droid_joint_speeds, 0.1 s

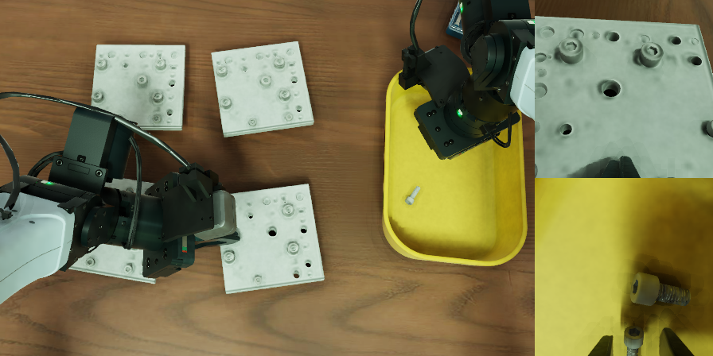R joints 4 122 88 -51 -2 -25, 415 -230 31, 3 3 -100, 45 -89 -1, 20. L joints -16 105 47 -14 52 60, 280 39 48, -1 -80 -60, -99 -6 11, 0. Camera 142 4 712, 30 -2 -95, 0 -100 2

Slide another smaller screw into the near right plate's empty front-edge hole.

[0.00, -0.02, -0.01, 0.01, -0.01, 0.00, 0.80, 0.01, 0.00, 0.00, -0.01, 0.00, 0.01, 1.00]
